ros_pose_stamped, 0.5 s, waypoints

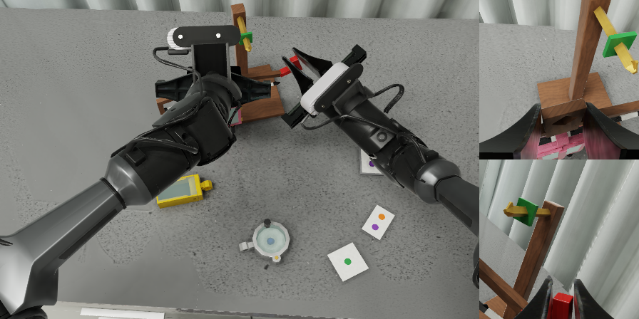R 458 -42 170, 74 67 2, 62 -70 36, 14. L 414 75 185, 79 3 -61, 4 -100 0, 30. Camera -1 -5 715, 46 7 -88, 6 -100 -4
right_pose: {position: {x: 0.4580, y: -0.0422, z: 0.1696}, orientation: {x: -0.596, y: -0.366, z: -0.703, w: 0.130}}
right_gripper: {position: 0.0142}
left_pose: {position: {x: 0.4143, y: 0.0753, z: 0.1852}, orientation: {x: -0.898, y: -0.017, z: -0.439, w: 0.010}}
left_gripper: {position: 0.0299}

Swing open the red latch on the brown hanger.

right_pose: {position: {x: 0.4576, y: -0.0381, z: 0.1728}, orientation: {x: -0.596, y: -0.365, z: -0.702, w: 0.133}}
right_gripper: {position: 0.0117}
left_pose: {position: {x: 0.4141, y: 0.0740, z: 0.1859}, orientation: {x: -0.898, y: -0.020, z: -0.440, w: 0.007}}
left_gripper: {position: 0.0000}
